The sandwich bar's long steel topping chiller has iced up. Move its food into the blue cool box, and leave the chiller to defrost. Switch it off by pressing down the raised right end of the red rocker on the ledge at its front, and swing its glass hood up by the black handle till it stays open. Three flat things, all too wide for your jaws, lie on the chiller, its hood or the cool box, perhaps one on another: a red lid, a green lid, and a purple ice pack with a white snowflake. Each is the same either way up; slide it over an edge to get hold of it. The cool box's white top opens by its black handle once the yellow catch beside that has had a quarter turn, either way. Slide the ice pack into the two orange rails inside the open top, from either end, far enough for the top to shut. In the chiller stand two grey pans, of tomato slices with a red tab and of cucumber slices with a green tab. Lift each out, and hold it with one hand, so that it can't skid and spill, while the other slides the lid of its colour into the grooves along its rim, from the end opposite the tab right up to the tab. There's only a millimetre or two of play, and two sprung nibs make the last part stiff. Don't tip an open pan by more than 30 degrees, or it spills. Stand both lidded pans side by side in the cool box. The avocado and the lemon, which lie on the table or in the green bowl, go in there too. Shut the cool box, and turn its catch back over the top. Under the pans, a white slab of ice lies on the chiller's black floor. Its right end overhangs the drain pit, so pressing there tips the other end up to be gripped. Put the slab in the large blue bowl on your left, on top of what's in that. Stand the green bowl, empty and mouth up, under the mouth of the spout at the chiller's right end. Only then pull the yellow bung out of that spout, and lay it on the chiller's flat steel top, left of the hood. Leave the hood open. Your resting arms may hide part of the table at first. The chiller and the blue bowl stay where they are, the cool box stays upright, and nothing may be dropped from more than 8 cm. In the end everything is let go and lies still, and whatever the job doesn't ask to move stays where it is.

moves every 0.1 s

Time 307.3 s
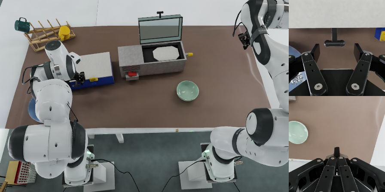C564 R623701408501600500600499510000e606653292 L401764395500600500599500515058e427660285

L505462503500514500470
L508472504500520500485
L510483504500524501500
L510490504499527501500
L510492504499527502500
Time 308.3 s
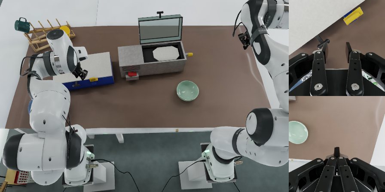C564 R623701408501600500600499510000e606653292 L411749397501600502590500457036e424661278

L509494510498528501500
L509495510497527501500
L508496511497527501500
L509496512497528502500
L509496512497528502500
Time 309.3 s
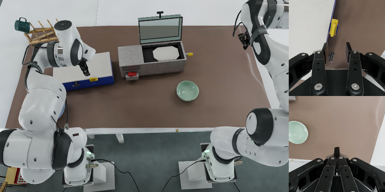C564 R623701408501600500600499510000e606653292 L423740401501600502537502407036e417658280

L505513512497520502500
L502522511497515502500
L499528511497510502500
L497528512498507502500
L495527511499504502500
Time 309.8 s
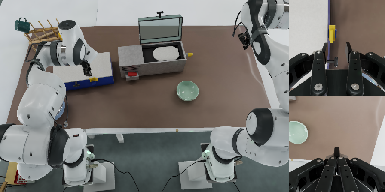C564 R623701408501600500600499510000e606653292 L425743401502600500521499402036e415657283

L495526509500503502500
L494525508500502503500
L494524507500501503500
L494523506
L494523507
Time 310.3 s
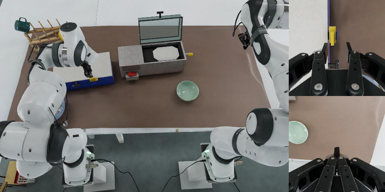C564 R623701408501600500600499510000e606653292 L425747402502600499520499402036e414657285

L494520507
L495518507
L495516507
L495515507
L495514507
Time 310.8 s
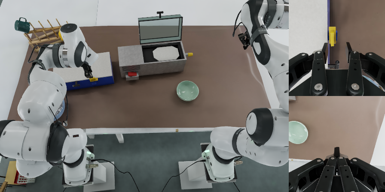C564 R623701408501600500600499510000e606653292 L425749402502600499520499402036e414656286

L495514507
L497513505
L498509504
L499504502
hold
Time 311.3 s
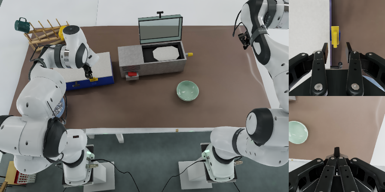C564 R623701408501600500600499510000e606653292 L424753404500600499519499402036e412656289

L500497500
L500496500
L500496500
L500496500
L500496500
L500496499
L499497499
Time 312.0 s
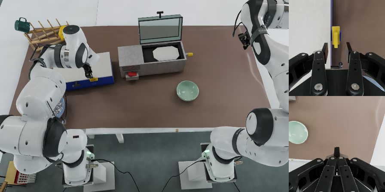C564 R623701408501600500600499510000e606653292 L424753404500600499520499402036e412656289

L499498498
L499499498
L499500498
L499500498
L499501498
L499501498
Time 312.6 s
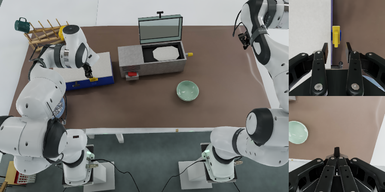C564 R623701408501600500600499510000e606653292 L424752404500600500520500402036e412656288

L499501498
hold
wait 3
L499508500
L499516501
L499516501501501500500
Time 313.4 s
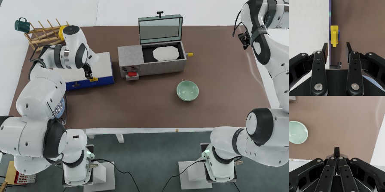C564 R623701408501600500600499510000e606653292 L424753403500600499520499402036e412656288

L499520503
L500521504
L501521505
L502519505
L503517506
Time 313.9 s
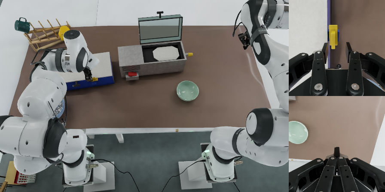C564 R623701408501600500600499510000e606653292 L423758402499600499520500402036e412656288

L504517507
L504517507
L504517507
L503516506
L503513506
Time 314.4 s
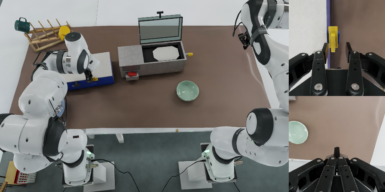C564 R623701408501600500600499510000e606653292 L423761402499600500520500402036e412655290

L503510506
L504508506
L504507507
L503507505
L502506504
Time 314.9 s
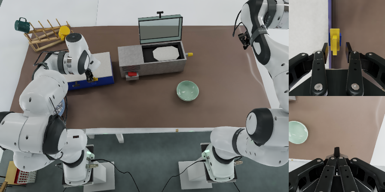C564 R623701408501600500600499510000e606653292 L423763404500600500520500402036e412655291

L501503502500500499464
L501500501500500500464
L501498500500500500464
L501497500500500500480
L501497499500500500492
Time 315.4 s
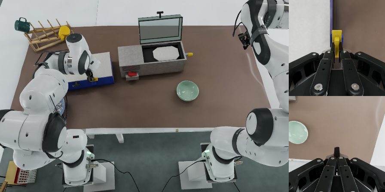C564 R623701408501600500600499510000e606653292 L424764404500600500519500402009e411655293

L501497499500500500491
L501497499500500500491
L501497499
L501497499
L501497499
L501497499
L501497499500496500491
L501497499500491500491
L501497499500483500491
L501497499500477500491
L501497499500474500491
L501497499500472500491
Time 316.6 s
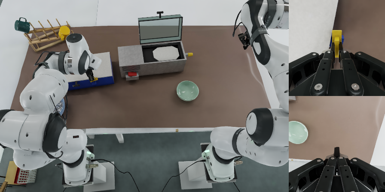C564 R623701408501600500600499510000e606653292 L424764404499600500540500408009e412655293

L501497499500471499491
L501497499500471499491
L501497499500470499491
L501497499500470498491
L501497499500470498491
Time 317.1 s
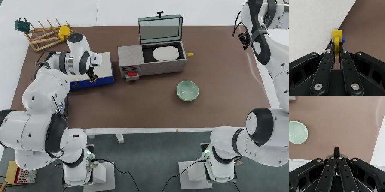C564 R623701408501600500600499510000e606653292 L424764404498600500568501427009e413655292

L501497500500470498491
L501497500501469498491
L501497500501469498491
L501497500501469498491
L501497500501470498491
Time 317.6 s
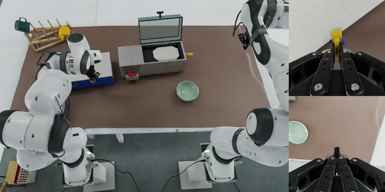C564 R623701408501600500600499510000e606653292 L424764404498600500590501456009e415656292

L501497500501470498491
L500497500501470498491
L500497500501469498491
L500497500501469498491
L500497500501471498491
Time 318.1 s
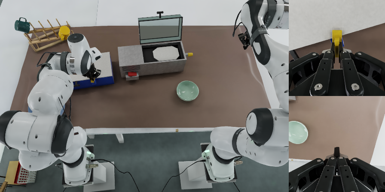C564 R623701408501600500600499510000e606653292 L424764404498600500599502489009e417656292

L500497500501473498491
L500497500501477498491
L500497500501480498491
L500497500501486498491
L500497500500491498491
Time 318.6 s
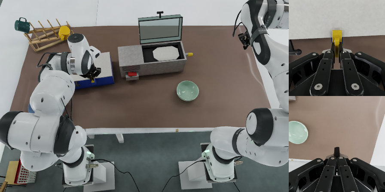C564 R623701408501600500600499510000e606653292 L424764404498600500599502511009e418656292

L500497500500494498491
L500497500500495498491
L500497500500496498491
L500497500500496498491
L500497500500497499491
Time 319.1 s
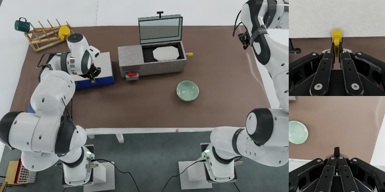C564 R623701408501600500600499510000e606653292 L424764404499600499599501514009e419656292

L500497500
L500497500
L500497500
L499497500
L499497500
L499497500
L499497500
L500497500
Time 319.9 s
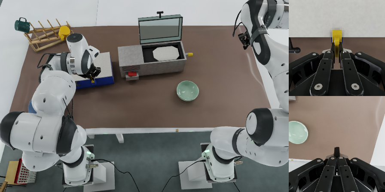C564 R623701408501600500600499510000e606653292 L424764404500600499599500516009e420657291

R491504505501501500500 L500497501501500500521
R481508511 L500497501501500500521
R470514518503502500500 L500497501501500500521
R461518523504503501500 L500500500501500500512
R457521525504503502500 L499508498
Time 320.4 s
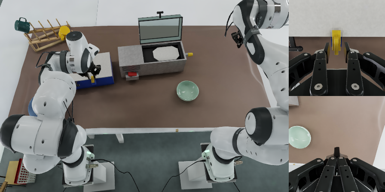C564 R615704413502600503600497509000e606652294 L424760405499600502599501516030e421657289

R468516517503503502500 L499513497
R469516517503503502500 L499515497
R467515518503504502500 L500513499
R462517521504504503500 L501509502
R467515517503503503500 L502506504
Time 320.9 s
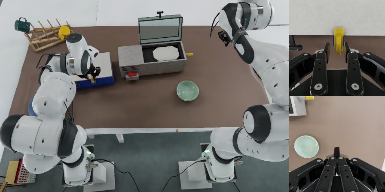C564 R604709420503600506600497506000e605652298 L423763403499600500599501517030e420657289

R467516518503503503500 L503496504
R465517519503503503500 L503488503
R461518522504504502500 L502479502
R467515517503503502500 L502479502
R467516518503503502500 L504472501
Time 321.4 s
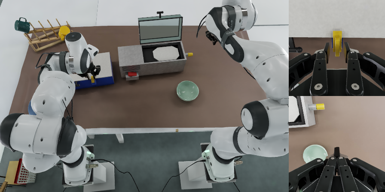C564 R591715428502600509600497504000e604652303 L424761405500600501599500517030e420657290

R466516519503504502500 L505467499499501499500
R463517522503504502500 L506462499
R469513518503503502500 L504466498
R469513520503503502500 L513470502501501497506
R468512523503504501500 L522474506501501494506
